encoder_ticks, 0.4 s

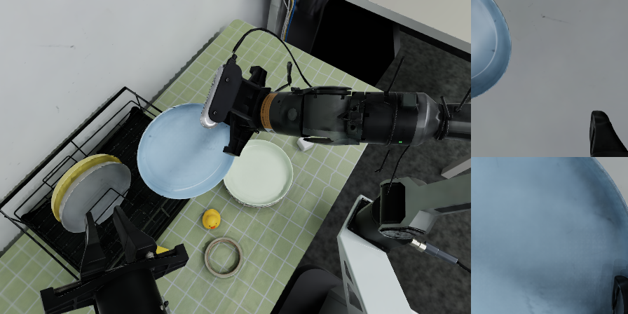R joints 21 71 -51 -36 32 22, 355 -243 329, 75 -3 -66, 23 -93 30, 4. L joints -52 81 -57 -73 -26 -87, 343 3 417, 87 -45 -17, 48 74 48, 23. Camera 179 -13 773, 21 -35 -91, -84 -55 2
2288,2854,1465,1637,2412,2301,4,1452,2969,1396,1214,1750,1058,23

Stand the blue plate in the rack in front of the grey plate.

2248,2795,1497,1512,2307,2307,0,1391,3052,1338,1157,1733,962,23
